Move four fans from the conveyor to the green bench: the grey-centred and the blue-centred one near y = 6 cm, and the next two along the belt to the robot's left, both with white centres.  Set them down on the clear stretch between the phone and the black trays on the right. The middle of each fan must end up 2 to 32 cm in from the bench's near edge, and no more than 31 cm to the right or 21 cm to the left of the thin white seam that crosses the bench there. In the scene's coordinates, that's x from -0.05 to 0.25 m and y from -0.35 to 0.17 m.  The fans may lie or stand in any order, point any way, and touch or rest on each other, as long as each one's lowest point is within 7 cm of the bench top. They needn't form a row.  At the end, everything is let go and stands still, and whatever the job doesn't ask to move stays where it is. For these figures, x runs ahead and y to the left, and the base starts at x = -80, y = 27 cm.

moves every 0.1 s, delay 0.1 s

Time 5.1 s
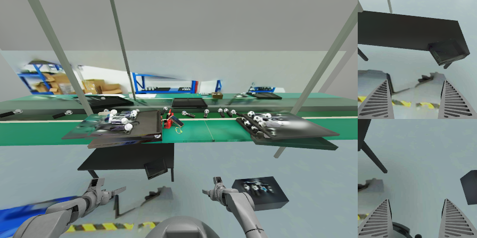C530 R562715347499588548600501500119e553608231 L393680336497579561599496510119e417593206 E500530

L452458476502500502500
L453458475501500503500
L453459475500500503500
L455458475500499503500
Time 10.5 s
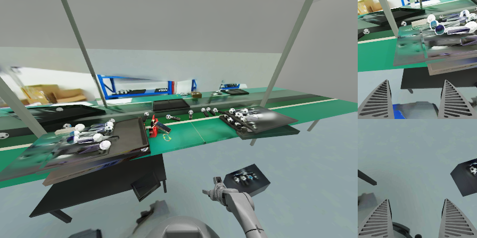C530 R561712349499588548600501500119e551605233 L310596295466569564594519529119e399551186 E500530

B515516482
B515516482
B515516482
B515516482
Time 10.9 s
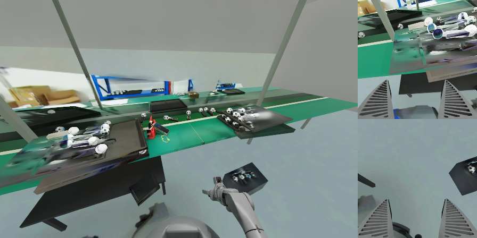C531 R560718347498588548600501501119e552611231 L310602291466569564594519530119e400556183 E500530

B515516482
B515516481
B515516481
B515516482
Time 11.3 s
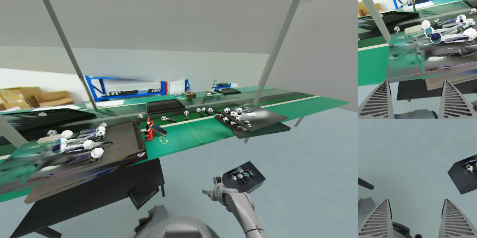C530 R562716345499588548600501500119e553609229 L311600290466569564594519529119e400554182 E500530

B515516482
B515516482
B515516482
B515516482
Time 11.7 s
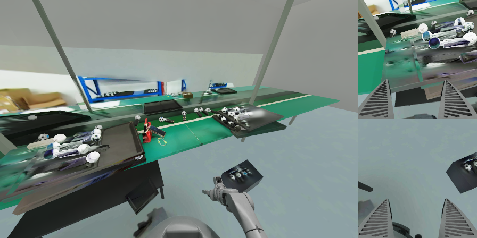C530 R560716346499588548600501500119e550609229 L309600292466569564594519529119e398555183 E500530

B515516482
B515516482
B515516481
B515516482
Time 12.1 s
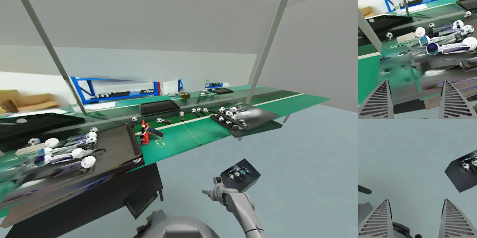C530 R561715348499588548600501499119e551609231 L309599295467569565594519528119e398554185 E500530

B515516482
B515516482
B515516482
B515516482
